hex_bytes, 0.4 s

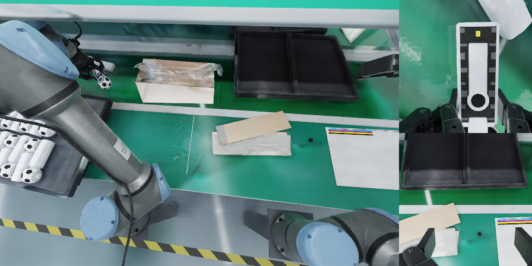R 387 347 266, 6 88 46, 99 -1 -10, 88. L -544 700 601, 18 98 8, 80 -19 56, 43. Camera 758, -6 93 37, 100 6 0

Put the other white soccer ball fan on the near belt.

8008008008008008000008AC70094999A832804E39
